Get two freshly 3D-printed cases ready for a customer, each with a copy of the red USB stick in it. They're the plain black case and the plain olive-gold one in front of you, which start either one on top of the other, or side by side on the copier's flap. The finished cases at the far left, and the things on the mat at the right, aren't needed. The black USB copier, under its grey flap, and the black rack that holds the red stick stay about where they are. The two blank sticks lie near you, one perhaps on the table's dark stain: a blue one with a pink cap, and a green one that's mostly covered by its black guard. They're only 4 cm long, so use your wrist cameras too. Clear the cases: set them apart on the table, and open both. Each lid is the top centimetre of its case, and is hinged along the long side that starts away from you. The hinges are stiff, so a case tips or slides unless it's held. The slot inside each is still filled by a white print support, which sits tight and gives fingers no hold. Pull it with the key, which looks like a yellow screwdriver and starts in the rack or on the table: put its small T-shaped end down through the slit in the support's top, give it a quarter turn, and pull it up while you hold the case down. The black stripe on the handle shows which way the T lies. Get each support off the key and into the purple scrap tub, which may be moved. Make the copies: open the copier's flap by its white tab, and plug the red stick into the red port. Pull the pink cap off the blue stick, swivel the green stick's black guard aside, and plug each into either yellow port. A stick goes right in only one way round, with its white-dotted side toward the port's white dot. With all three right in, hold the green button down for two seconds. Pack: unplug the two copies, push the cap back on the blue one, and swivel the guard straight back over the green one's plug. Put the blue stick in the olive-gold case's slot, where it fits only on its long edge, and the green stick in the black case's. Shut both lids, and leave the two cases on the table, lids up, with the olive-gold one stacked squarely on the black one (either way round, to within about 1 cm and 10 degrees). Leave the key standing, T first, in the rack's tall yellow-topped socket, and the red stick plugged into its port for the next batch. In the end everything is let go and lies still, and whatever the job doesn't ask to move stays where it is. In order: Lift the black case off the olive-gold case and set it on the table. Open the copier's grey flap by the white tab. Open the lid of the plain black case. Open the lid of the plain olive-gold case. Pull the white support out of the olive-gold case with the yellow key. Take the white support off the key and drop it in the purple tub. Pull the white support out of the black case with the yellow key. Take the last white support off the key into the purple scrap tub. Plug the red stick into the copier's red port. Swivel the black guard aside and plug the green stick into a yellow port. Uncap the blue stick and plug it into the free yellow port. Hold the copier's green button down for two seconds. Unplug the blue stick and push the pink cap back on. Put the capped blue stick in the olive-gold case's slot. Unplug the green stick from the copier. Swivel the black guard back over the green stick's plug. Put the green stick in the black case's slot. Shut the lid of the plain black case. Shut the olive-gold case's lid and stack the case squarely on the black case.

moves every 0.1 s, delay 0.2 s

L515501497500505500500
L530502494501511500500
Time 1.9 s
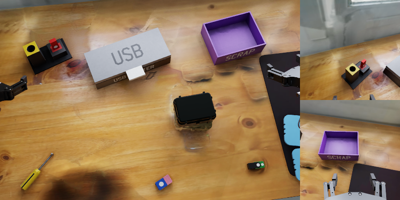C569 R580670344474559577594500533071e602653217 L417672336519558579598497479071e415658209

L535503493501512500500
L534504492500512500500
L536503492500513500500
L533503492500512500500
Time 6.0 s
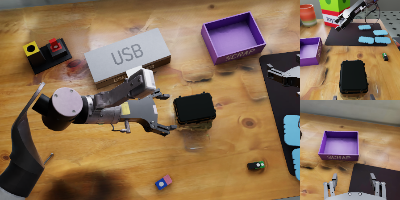C569 R580670344474559577594500533071e602653217 L513680316582555516519500402071e416656239

L508506503
L508505502
L506503502
L506503502
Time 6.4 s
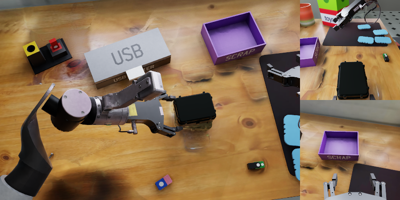C569 R580670344474559577594500533071e602653217 L516682316582555515518500402071e419657240

L506504502
L506504502
L504502502
L503501502
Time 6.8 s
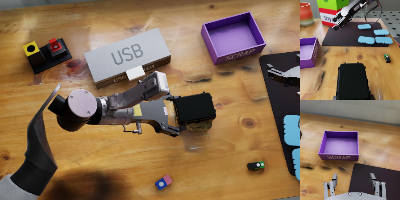C569 R580670344474559577594500533071e602653217 L518683316582555515518500402071e420657241

L503502502
L502502501501500500477
L501501501501500500477
L500500501500500500485
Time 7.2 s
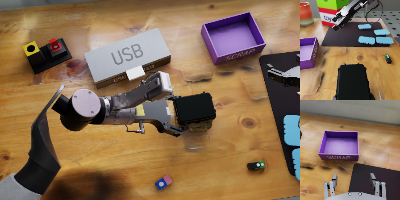C569 R580670344474559577594500533071e602653217 L520684317583554515518500402063e421658241

L500500500500500500486
L500501500500500500486
L500501500500500500486
R485503499500499500460 L500496500
R471506498499498500460 L500491500
R463507497499497500460 L500487500
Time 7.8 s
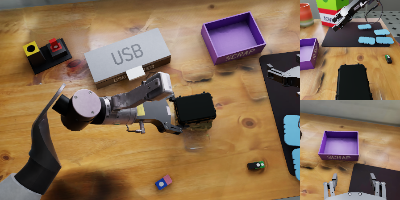C569 R578671344474559577595499533059e600654218 L520684317582554515518500402062e421657241

R465506498500497500461 L485488498500501500490
R464507498499497500473 L470491496500502500490
R465507498499497500490 L463494497501502500490
R476503499 L476496497
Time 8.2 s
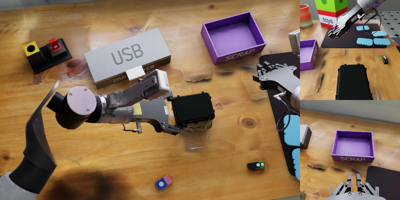C569 R564674343472560575593499536000e596657219 L514680316583555514516500401062e418656241

R477503499 L476500496500502500490
R472505498499499500500e495503506 L470502493500503500490
R464506497499497500500e495503508 L462505495500502501490
R478504499 L475503497e480487496
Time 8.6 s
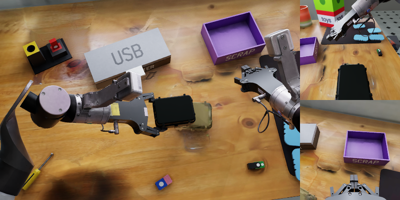C569 R553676342470561574593500538000e592659220 L503679314583554511512501401062e410653238

R477504498499498500500 L476507498499501500490e480486497
R472506498499498500500 L470511495500503500490
R464506498499497500500 L464514495500503501490
R477504499 L476509497
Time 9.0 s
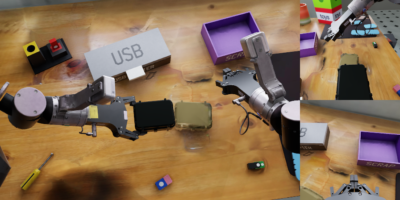C569 R543678342468562572591500541000e589660223 L492682312584554507508501400062e403648235

R477504499500498501500 L477511498499501500490
R472506499500498500500e492503507 L473515495e484485497
R465507497499497500500e489503509 L467520496499501501490e482482497
R477504498 L477514497
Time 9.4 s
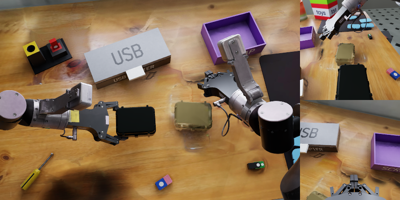C569 R532681341467562571590500543000e585662225 L482686310585553505505500400062e399645233

R476504499499498500500 L492509499
R470506499 L499510500
R463507497499497500500 L500512500
R463507497499497500500e486503510 L501509500e496495505
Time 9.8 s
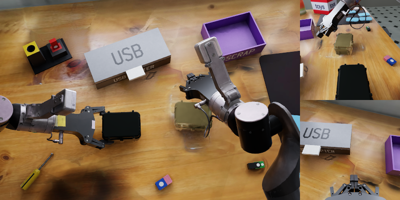C569 R521683341465563569589500545000e580663228 L476692309584555504504500400062e395641233

R464507498499497500500 L501506500e495492505
R466506498500497500500 L498504501
R479503499 L499502501
R483503499499498500500 L499502501
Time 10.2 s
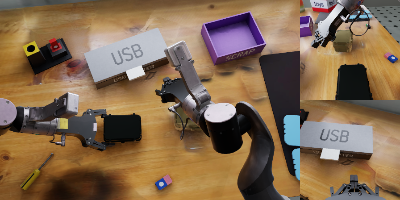C569 R507686340463564567587500549000e574665231 L476695309584555503504500400062e395640234

R483503500
R483502499 Le496494503
R486502499e499499507 Le495493504
R489502500e502499508 L498501500
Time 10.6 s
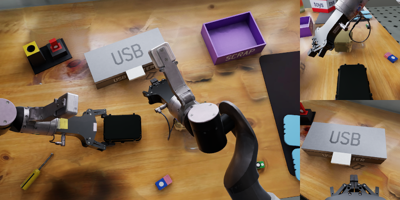C569 R500687339462565566587500550000e570665233 L476695309584554504504500400062e394640234

R492502500500498499500 L498501500
R492501499
R493501500
R492502500
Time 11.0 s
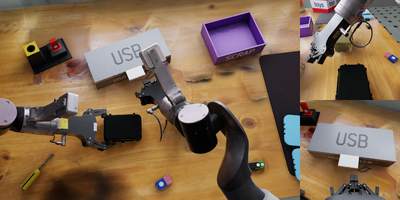C569 R497688339461565565586500551000e569665235 L476695309584554503504500400062e394639235

R493502500
R496500500e504499505 Le497495503
Re506499505 Le497495503
hold
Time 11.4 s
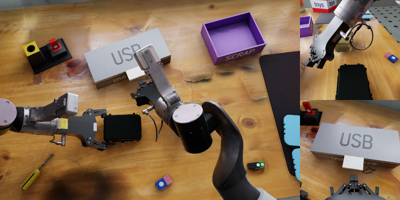C569 R494689339461565565586501551000e568665236 L476695309584554504504500400062e393638235

hold
hold
R495505506
R492510511
R490512513
